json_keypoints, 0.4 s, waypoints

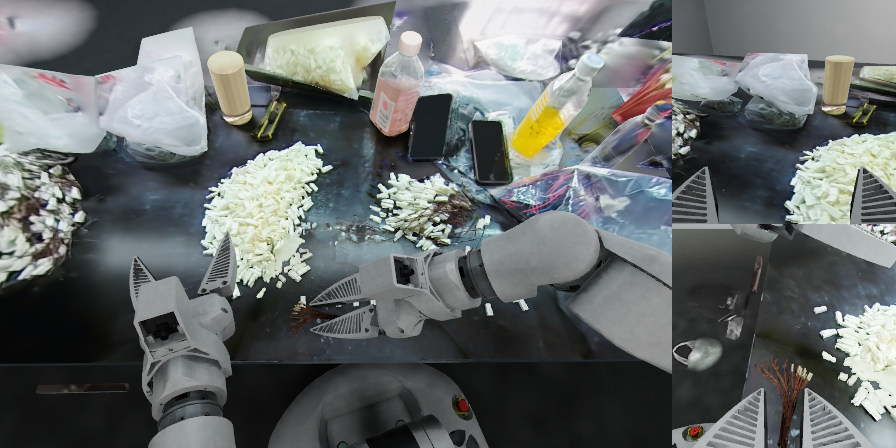R 379 82 87, 18 69 -70, 97 -24 1, 29. L 517 254 144, 91 4 -40, 4 -100 -2, 119. Base. Camera 260 127 639, 43 -19 -88, -30 -95 5
{"right": {"points": [357.9, -0.3, 171.4, 355.3, 88.5, 87.1, 403.3, 76.4, 87.4]}, "left": {"points": [407.1, 248.5, 192.1, 519.7, 184.5, 142.5, 514.0, 323.1, 145.0]}, "base": [0.0, 0.0, 0.000]}

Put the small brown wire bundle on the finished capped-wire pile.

{"right": {"points": [401.0, -127.5, 201.2, 432.0, -44.6, 117.3, 468.0, -68.9, 117.9]}, "left": {"points": [407.2, 248.5, 192.1, 519.7, 184.6, 142.4, 514.0, 323.2, 144.9]}, "base": [-0.2, -0.1, -0.001]}
